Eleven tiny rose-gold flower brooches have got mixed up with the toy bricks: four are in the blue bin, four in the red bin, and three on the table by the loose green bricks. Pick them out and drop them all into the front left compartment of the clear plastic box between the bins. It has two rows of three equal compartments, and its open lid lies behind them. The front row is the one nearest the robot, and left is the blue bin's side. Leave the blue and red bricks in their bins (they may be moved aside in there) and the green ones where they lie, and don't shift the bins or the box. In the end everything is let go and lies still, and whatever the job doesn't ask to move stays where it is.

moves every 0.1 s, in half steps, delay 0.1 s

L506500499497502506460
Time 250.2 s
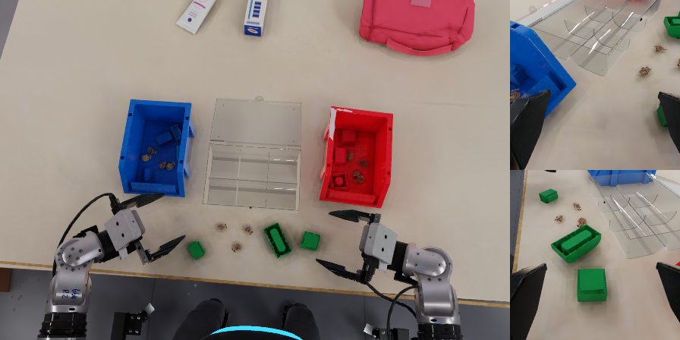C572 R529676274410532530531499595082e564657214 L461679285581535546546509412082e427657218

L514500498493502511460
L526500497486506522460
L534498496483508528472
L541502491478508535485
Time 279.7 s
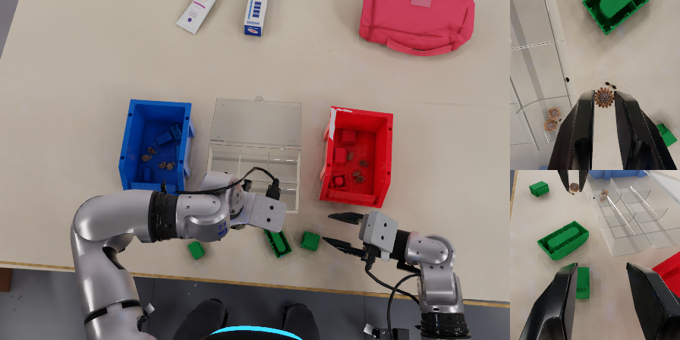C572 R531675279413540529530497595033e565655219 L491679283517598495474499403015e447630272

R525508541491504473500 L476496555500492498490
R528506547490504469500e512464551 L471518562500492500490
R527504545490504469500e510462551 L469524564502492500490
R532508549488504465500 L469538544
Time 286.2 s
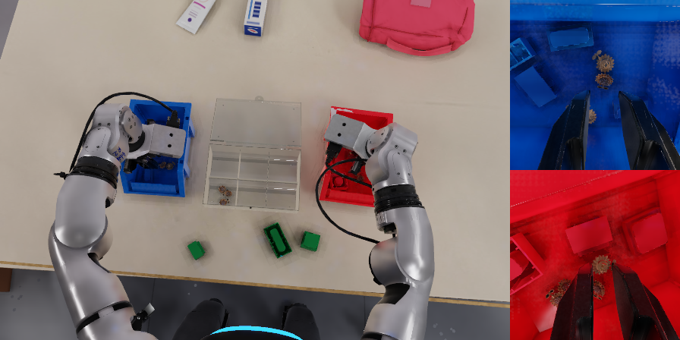C572 R547685315485596522544486589014e548636260 L450685312517598496490498401022e441630269

R499486506
R499486506
R499490506
R502492504
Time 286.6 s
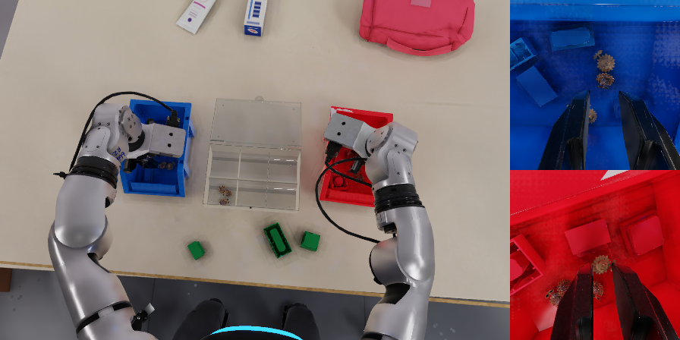C572 R547684316485596523544486589014e548636260 L450685312517598496490498400022e441630269

R502496502
hold
hold
R497494492498500504490 L502514498
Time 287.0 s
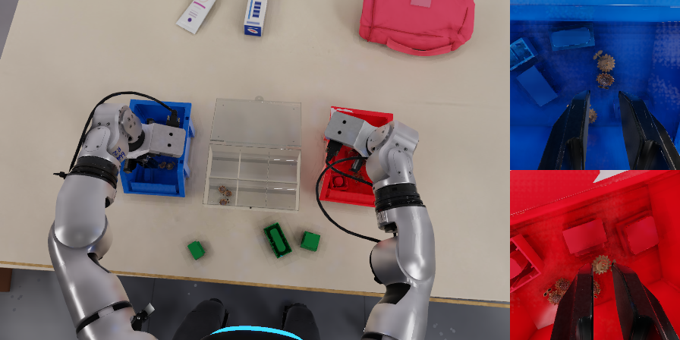C572 R547683316485596524544485589014e548636260 L450685312517598496491498400022e441630269

R494488487495500509490 L504528496
R489480471488498516490 L506534495
R481476458482498522490 L508532497
R473468445477498527490 L506522499
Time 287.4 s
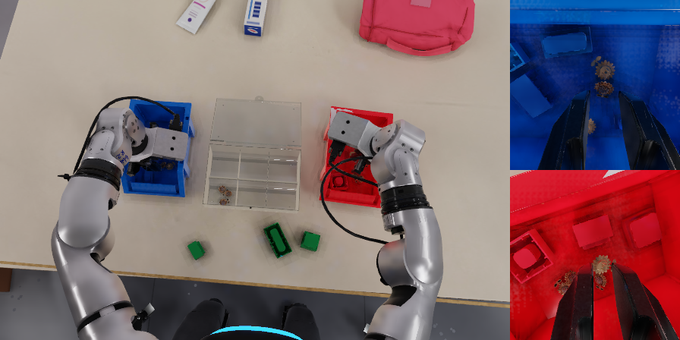C572 R547680313480596520544491589014e551635259 L451688312518598496490498400022e442632269

R464464436476498533490 L502516498
R456464433474500535490 L500510498
R450466431474502537490 L500508496
R437474439476504535490e526486481 L500508496500500502486
